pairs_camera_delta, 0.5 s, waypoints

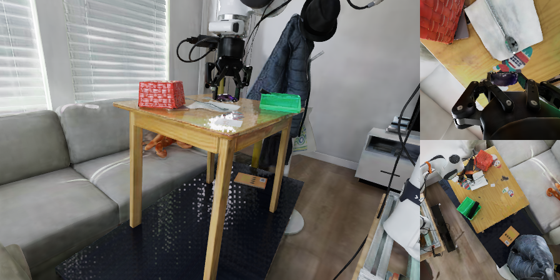R 48 -128 676, -8 94 32, 94 -3 33, 68. Camera 146, 7 -95 -32

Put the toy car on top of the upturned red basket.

position x=-105 y=-82 z=+28 rotation rx=+2.4 ry=-2.0 rz=+3.8 grip=-41
